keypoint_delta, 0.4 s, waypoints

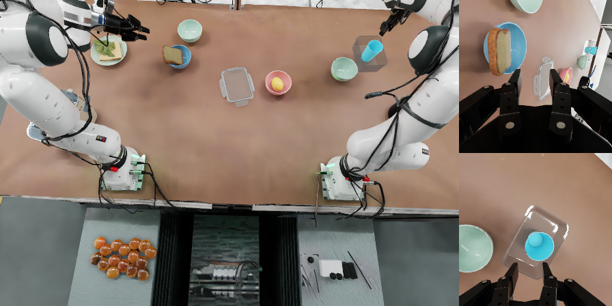R 751 896 871, 12 99 6, 83 -13 54, 39. L -384 884 832, 79 59 18, 57 -81 13, 39. Camera 1116, 1 96 28, 100 -1 0

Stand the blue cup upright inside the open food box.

R501500501495500499503499503 L500499501497505498502498499
